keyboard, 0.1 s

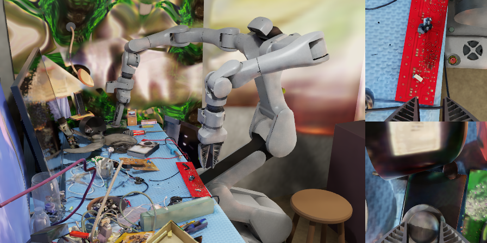R -349 743 2045, -25 96 -10, -35 1 94, 34. L 96 686 1405, -6 98 16, 93 0 38, 27. Camera 817, 0 34 94, 100 0 0

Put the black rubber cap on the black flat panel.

R> a1 f4 w1 x34
